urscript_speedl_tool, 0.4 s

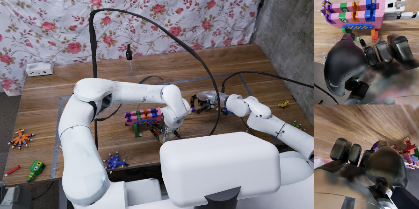R 176 965 731, -49 87 -9, 16 -1 -99, 13, tips 4 -160 235, 4 -181 237, 9 -149 145, 31 -152 139, 49 -153 126. L -35 957 622, -66 41 62, 52 85 -1, 20, tips -31 156 224, -30 186 222, -17 158 128, 3 162 122, 21 171 111. Camera 1060, 0 78 62, 100 0 0

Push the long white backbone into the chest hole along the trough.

speedl(in_tool([-0.019, 0.001, 0.013, 0.00, 0.00, 0.00]), a=5) # right
rq_move(255) # right
set_thumb([0.000, 0.000, 0.000]) # right
set_index([0.000, 0.000, 0.000]) # right
set_middle([0.000, 0.000, 0.000]) # right
set_ring([0.000, 0.000, 0.000]) # right
set_little([0.000, 0.000, 0.000]) # right
speedl(in_tool([0.000, 0.000, 0.000, 0.00, 0.00, 0.00]), a=5) # left
rq_move(196) # left
set_thumb([0.000, 0.000, 0.000]) # left
set_index([0.000, 0.000, 0.000]) # left
set_middle([0.000, 0.000, 0.000]) # left
set_ring([0.000, 0.000, 0.000]) # left
set_little([0.000, 0.000, 0.000]) # left
